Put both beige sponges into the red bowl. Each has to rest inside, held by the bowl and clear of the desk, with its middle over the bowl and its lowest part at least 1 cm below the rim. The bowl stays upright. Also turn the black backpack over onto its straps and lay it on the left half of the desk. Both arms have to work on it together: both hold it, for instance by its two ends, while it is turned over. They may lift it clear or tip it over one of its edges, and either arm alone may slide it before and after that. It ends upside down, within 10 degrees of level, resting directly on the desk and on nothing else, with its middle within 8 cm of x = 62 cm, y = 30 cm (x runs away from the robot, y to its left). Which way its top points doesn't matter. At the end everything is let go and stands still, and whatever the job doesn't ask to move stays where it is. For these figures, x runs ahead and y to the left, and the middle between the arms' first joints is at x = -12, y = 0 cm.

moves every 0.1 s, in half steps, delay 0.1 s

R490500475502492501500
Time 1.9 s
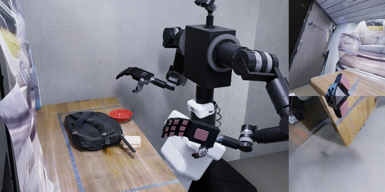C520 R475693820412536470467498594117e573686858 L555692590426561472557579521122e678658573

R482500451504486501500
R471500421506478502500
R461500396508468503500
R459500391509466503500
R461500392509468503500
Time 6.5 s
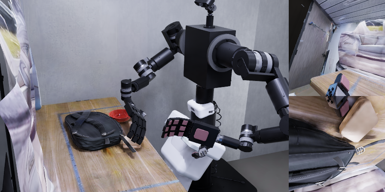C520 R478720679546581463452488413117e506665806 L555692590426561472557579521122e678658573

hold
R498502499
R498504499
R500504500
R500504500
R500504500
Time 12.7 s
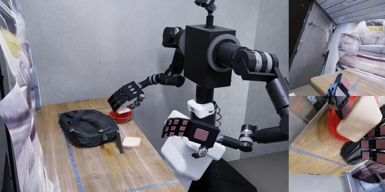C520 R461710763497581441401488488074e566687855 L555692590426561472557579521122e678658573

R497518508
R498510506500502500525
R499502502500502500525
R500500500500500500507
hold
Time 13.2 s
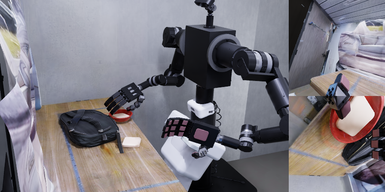C520 R461713764497581441401488489099e566687855 L555692590426561472557579521122e678658573

hold
hold
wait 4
R500476500
R500450500
R507444464498488499500
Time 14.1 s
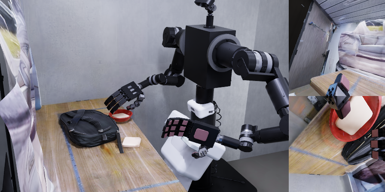C520 R461707764497581441401488489098e562687855 L555692590426561472557579521122e678658573

R515444431498476499500
R517466408499468502505
R519494396499464502505
R522502395502464501500
R520500394502464501500
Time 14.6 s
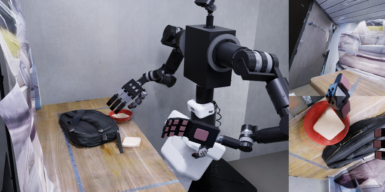C520 R467701739515580443409489460103e542686852 L555692590426561472557579521122e678658573

R518500392500464500506
R518500394499464502506
R520500394499464502500
R520502394500464500500
R520500392500464500506
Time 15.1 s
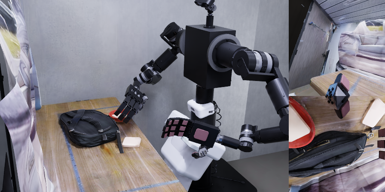C520 R473702712532580450427488433109e517678843 L555692590426561472557579521122e678658573

R520498392500464500506
R521498391501464498500
R524498389501464498500
R515496437498480499500
R504494484
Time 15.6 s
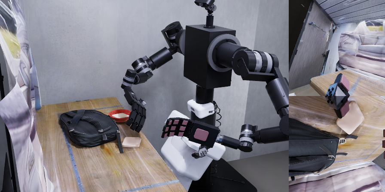C520 R478702683547580464453488412115e501665817 L555692590426561472557579521122e678658573

hold
hold
hold
R501520496501502498500
R500538494503504499500
R501558492
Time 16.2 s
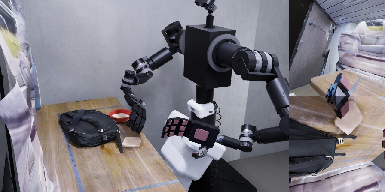C520 R478705683547580463452488413115e502665814 L555692590426561472557579521122e678658573

R500572489500504500500
R502566494
R504558500
R503542499
R503528499
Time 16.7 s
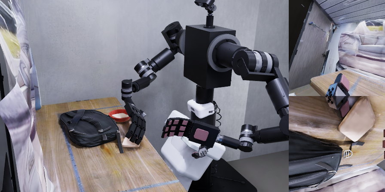C520 R478722681546581463451488414115e508667808 L555692590426561472557579521122e678658573

R502512501
hold
hold
hold
R500502500500500500482
R500502500500500500482
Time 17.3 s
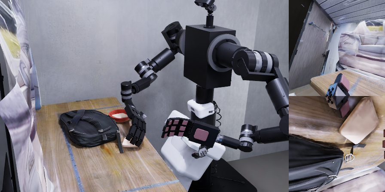C520 R478724681546580463450488414105e509667806 L555692590426561472557579521122e678658573

R500504500
R500508500
R500504500500500500478
R500500500500500500478
hold
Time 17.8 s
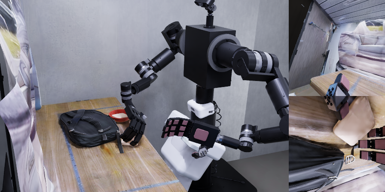C520 R478725681546580463450488414075e509667805 L555692590426561472557579521122e678658573

hold
hold
R504490501
R509478503
R517458511
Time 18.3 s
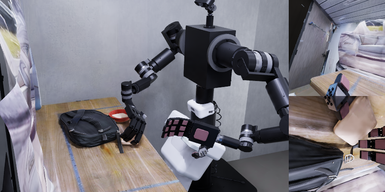C520 R479723681547580463450489414075e509667808 L555692590426561472557579521122e678658573

R522440516
R519428528495504502500
R517422536490506503500
R502446552473516503500
R489468566457526506500
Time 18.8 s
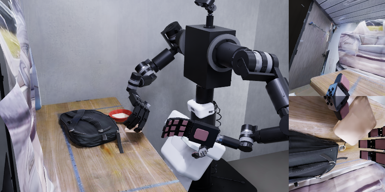C520 R483704689541576451445477419075e514675825 L555692590426561472557579521122e678658573

R488490574458532499500
R487500570461536496500
R486502567466542494500
R486500567471546492500
R488500568480548491500
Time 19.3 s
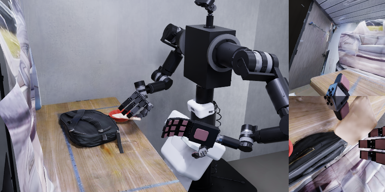C520 R478701707518554418424454453075e544687836 L555692590426561472557579521122e678658573

R486500567487550489500
R487498565495552485500
R489496564501552481500
R488494562508548479500e596478471
R485494563513546477500e576476466
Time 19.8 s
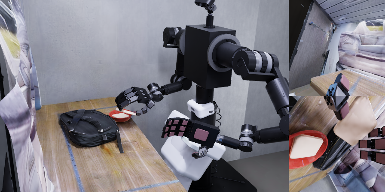C520 R473700725481550416407463499075e577686831 L555692590426561472557579521122e678658573

R486490561519542477500
R486490561525540473500
R483496564527534474500
R479502569527528474500
R477516564518518481500
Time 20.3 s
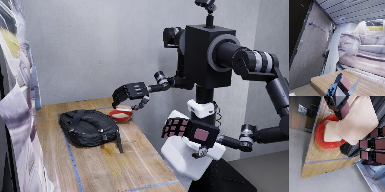C520 R468700745468574441406484530075e580685829 L555692590426561472557579521122e678658573

R477530558510510491500
R479540558506506496500
R482540549e485506546
R492524529e487504529
R497504508
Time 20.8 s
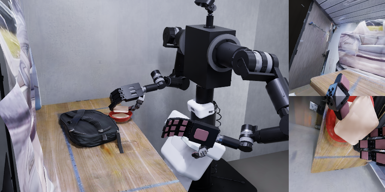C520 R463708759470580448407488536075e573687835 L555692590426561472557579521122e678658573

hold
hold
R501508498503500499500
R501518498
R499520497
R501520498
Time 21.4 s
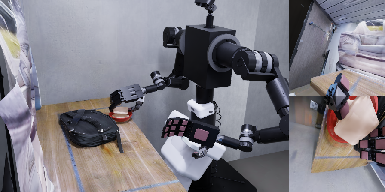C520 R463711759470581449407488536075e573687836 L555692590426561472557579521122e678658573

R501512498500500500524
R500502500500500500524
R500500500500500500507
hold
hold
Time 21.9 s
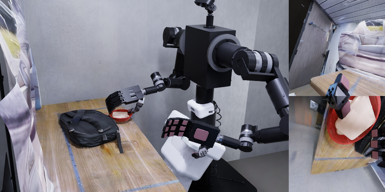C520 R463713759470581450407488536098e574687835 L555692590426561472557579521122e678658573

hold
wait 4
R500474500
R500448500
R478434479484488492506
R460430458468474484506
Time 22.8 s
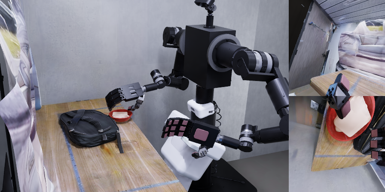C520 R463706758473580447406491534100e567687837 L555692590426561472557579521122e678658573

R435454444460470477500
R419484432457468467500
R411490429461484460500
R410490433472500455500
R423488425473508456500e399458439
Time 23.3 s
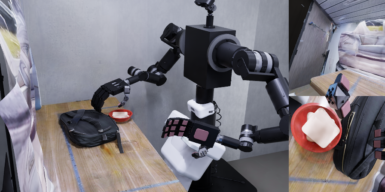C520 R445699739509556418405531510104e527682848 L555692590426561472557579521122e678658573

R427490431475516457500e426464424
R459494460487510476500
R491494490
hold
hold
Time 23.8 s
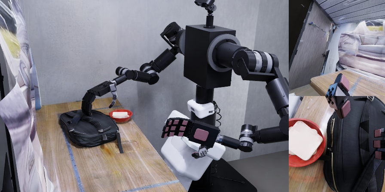C520 R434697728515541410416554511104e513676836 L555692590426561472557579521122e678659574

hold
R500508500 L485498494514496503495
R500516500 L472496490530494505495
R502526501 L453490483550490510500
R503532499500498500500 L441486476563486515500e482542542
R503532499 L437484479564488517500e481544546
R499528502 L442486479565488515500
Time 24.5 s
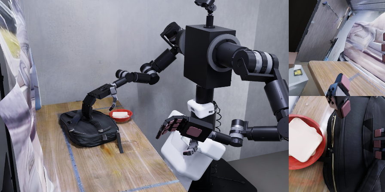C520 R434703728515541410416554510104e514677837 L544690586422562493548566558117e673666579

R499524502 L440480482563488519500
R502522501 L442478485563490521500
R503520497 L445478488561492525500
R505520493 L447474489562492529500
R509512482 L448474490562494529496
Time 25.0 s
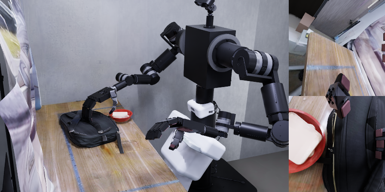C520 R434708727515541410416553510104e515677836 L527685581409536521530521593117e661675587

R515504471 L450472490559494530500
R517500466 L451470493560494535500
R515500465 L453470494557496536500
R515500465 L456470492556496538500
R516500468500498500500 L459470491555496537500
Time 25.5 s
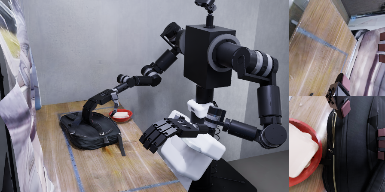C520 R437709719515541410416553510104e517678829 L514677579404489525527474593113e649681594

R516502468e502498477 L460470492555496537500
R516502468 L463470491554494539500e456518544
R517500466 L465472491552494543500e455518547
R517500466 L467472490552494543500
R516500468 L470474489551494542500
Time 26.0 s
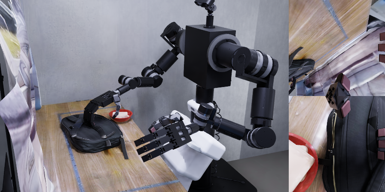C520 R441709711516541410416553510104e519678822 L505669577415447506539445574113e638685603

R518500468 L472474490550492544500
R519500466500498500500 L472480490551492542496
R519502466e504496478 L474482488550492544500
R518502468 L477484487549492546500
R518500468 L479488488549492546500
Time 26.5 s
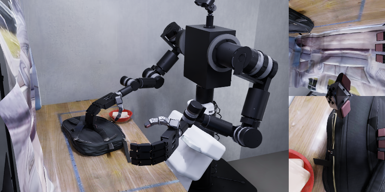C520 R445709702516541410416553509104e522677815 L497663574447422467562437547109e624686616

R520500469 L481492489550488544500
R520502469500498500500 L480494491548488543500
R520502469 L481498493547488545500
R522500470 L481502493548488543500
R524500470501498498500 L481506493548486543500
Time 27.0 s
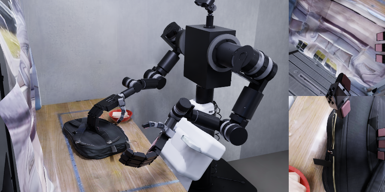C520 R451709693517542411415553509104e526676807 L492661570491436423585455527109e608683629

R522502470 L482510496550484544500
R522502470 L481516499550484544500
R526502471498498499500 L483518500550484544500
R526502471e507496486 L481522506551484540500
R525502473 L479524510551482540500
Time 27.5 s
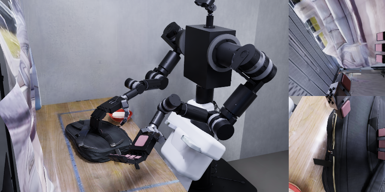C520 R456709686518541411416553507104e529675802 L489666569522478405594480526109e594677639

R524502475502498501500 L478526513551482540495
R527502474 L477528515552482538495
R528502476500498500500 L475530521553480536500e454466502
R530502477e508498490 L474532525553480535500e460470494
R530504477501498498500 L470532529553480535500
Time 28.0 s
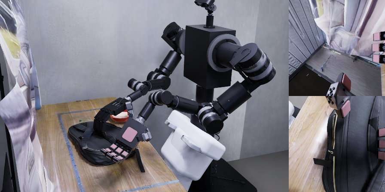C520 R463709679519541411415553506104e533673797 L483674573537539416592499540104e582668644

R529504479 L469534533556480533500
R532502482500498500500 L467530539557480531500
R534504483 L467528543557480530500e471472487
R533504485500496500500 L465528549558480528500e473476480
R535504485e509502499 L463526548557480525500
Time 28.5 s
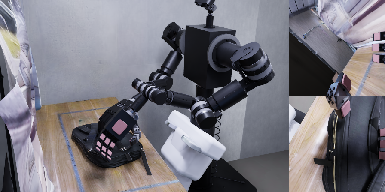C520 R471710674521542412415553505104e537673793 L475684585530586460581499558104e573659644

R536506490 L460522558559482524500
R535506492500498500500 L460518562562482523500
R536504494 L461512565563482519500e479478475
R537504499501496498500 L461508567562484516500e481482470
R538504501e503510514 L460502562562484516500
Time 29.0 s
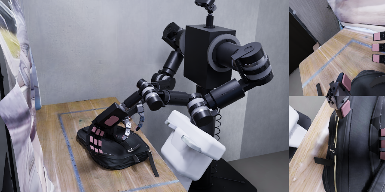C520 R481710671524541412415553502104e543674794 L463690604510596527571474565104e566652640

R537506505 L461500567565484515500
R536506507500498500500 L461496571565486513496
R536504507500496500500 L460494573566486511500
R534504511e504512518 L461494571566486511500e498498476
R534504511e504512518 L461492571565488513500e502504477
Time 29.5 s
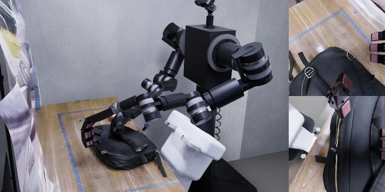C520 R491711673525541412415553500104e546677797 L451688624491559580568445548099e563648636

R519506507 L480498537534494506500
R506504502 L497502508506498500500
hold
hold
hold
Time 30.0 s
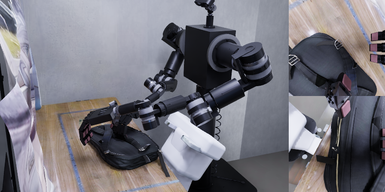C520 R493711674525541412415553500104e546678799 L449688629487546588568440542099e564648634

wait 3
R502482501
R502460501
R478442502501498498500e449490500 L502512494
R457434508e425484500 L502526490
R427458514503500499500 L500518494
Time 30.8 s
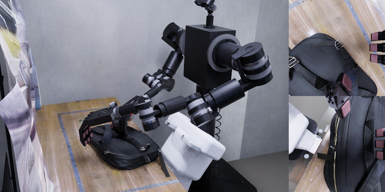C520 R491702674527542413416554500104e539676798 L449690628487546588568440542099e564649634

R407486515 L501504498e504506484
R399492518503502497500 Le503506486
R401494519506502496500
R402492517
R399492518503500497500e419456513
